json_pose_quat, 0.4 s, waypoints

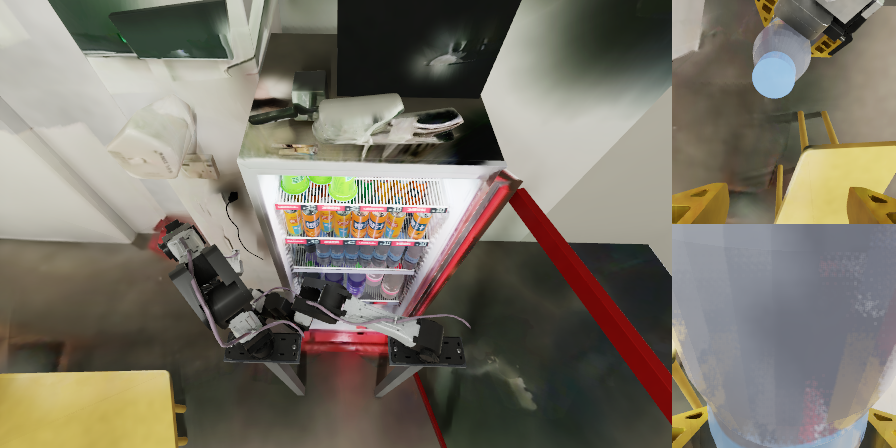R 180 347 300, 27 91 -33, 96 -28 0, 54. L 172 390 527, -2 -1 -100, -95 -31 2, 51. Camera -196 24 1419, 55 1 -84, 2 -100 0
{"right": {"position": [0.180, 0.347, 0.300], "rotation": [0.347, -0.652, -0.488, -0.465], "gripper": 0.054}, "left": {"position": [0.172, 0.390, 0.527], "rotation": [0.007, 0.808, -0.589, -0.005], "gripper": 0.051}}

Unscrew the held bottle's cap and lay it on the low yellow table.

{"right": {"position": [0.170, 0.382, 0.336], "rotation": [0.393, -0.604, -0.508, -0.473], "gripper": 0.013}, "left": {"position": [0.172, 0.390, 0.528], "gripper": 0.050}}
